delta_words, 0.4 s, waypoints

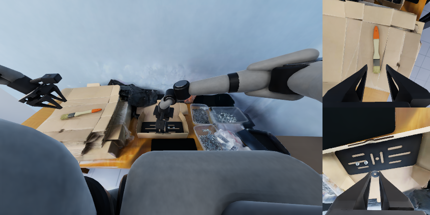R 13 441 318, 0 100 0, -98 0 20, 19. L -463 283 303, 35 93 11, 30 0 -96, 47. Base. Camera 515, 0 72 70, 100 0 0

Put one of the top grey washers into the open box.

R right 1 down 48 near 1 tipnear 1 close 7 L tipaway 0 open 1 B500500500
